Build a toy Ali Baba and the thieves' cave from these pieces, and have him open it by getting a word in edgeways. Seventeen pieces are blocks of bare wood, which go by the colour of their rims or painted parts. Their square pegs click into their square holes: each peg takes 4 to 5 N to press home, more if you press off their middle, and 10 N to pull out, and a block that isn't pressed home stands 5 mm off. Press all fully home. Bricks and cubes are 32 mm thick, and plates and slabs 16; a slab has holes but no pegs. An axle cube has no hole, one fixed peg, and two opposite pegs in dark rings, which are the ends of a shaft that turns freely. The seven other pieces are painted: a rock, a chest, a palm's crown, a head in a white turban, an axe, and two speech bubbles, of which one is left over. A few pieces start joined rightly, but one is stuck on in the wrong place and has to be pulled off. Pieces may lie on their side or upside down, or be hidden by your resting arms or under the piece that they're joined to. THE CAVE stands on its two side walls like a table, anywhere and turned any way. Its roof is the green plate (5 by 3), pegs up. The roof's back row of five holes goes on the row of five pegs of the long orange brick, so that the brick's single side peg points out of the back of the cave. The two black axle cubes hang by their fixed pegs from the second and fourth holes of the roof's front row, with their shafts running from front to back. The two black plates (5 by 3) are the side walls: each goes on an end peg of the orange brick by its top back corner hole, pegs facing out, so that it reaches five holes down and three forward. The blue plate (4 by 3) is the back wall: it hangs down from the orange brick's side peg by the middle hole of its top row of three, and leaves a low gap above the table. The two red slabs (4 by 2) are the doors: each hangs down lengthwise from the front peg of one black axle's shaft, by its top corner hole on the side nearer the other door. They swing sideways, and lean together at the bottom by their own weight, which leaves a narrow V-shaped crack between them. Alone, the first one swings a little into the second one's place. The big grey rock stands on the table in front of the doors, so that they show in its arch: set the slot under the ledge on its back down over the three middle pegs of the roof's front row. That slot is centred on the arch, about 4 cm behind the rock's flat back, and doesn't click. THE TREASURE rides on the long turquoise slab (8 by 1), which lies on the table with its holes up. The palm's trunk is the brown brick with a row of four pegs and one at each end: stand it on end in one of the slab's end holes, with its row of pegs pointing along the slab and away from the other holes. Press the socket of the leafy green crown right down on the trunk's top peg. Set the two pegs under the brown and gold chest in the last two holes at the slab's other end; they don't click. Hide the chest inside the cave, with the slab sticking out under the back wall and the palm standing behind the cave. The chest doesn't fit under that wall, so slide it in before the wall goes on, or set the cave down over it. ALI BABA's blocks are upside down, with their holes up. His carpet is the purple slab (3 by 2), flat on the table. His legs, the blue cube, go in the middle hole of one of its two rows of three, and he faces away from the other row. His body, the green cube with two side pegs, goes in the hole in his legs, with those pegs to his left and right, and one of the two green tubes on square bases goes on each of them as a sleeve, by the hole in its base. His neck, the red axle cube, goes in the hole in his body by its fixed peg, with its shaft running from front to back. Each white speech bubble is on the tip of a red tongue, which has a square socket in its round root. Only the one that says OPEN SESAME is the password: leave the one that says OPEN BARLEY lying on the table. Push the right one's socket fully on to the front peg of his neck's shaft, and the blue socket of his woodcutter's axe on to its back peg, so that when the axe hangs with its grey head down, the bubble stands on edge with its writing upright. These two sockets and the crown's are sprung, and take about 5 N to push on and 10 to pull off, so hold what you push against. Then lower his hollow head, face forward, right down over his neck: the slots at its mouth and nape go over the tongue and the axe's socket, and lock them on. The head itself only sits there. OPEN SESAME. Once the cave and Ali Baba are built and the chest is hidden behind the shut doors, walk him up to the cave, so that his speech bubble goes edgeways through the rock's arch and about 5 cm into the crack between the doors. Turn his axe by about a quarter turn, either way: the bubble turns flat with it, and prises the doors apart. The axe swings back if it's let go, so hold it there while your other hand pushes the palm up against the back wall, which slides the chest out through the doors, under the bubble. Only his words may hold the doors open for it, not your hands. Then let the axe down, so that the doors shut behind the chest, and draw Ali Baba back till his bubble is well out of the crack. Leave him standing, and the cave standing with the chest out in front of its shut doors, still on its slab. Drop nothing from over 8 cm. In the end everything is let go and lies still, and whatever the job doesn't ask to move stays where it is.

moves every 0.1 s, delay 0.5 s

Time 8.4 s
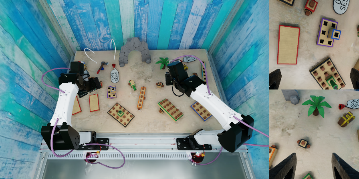C560 R546678376500565576599491508043 L435692360517594531590472535091

R474514496507502498500 L516514487484493493500
R476515495507502498500 L516514486484493494500
R476515492508502498500 L516513484483492494500
R469517487509501498500 L518516483481492494500
R476516490507501498500 L516514484483493495500
